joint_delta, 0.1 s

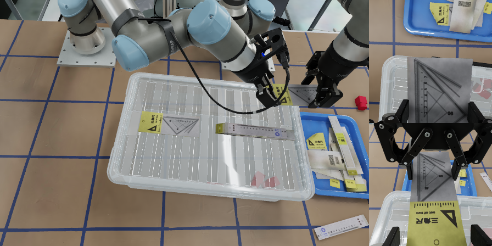R joints 124 -63 79 -135 -53 -47, 478 291 322, 0 71 -70, 100 1 0, 87. L joints -72 -87 -98 -86 91 -72, 479 396 308, -3 1 -100, 100 0 -3, 73. Camera 870 7 830, -49 6 -87, 2 100 6

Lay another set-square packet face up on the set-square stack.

R510522490482495510501 L500500500500500500489
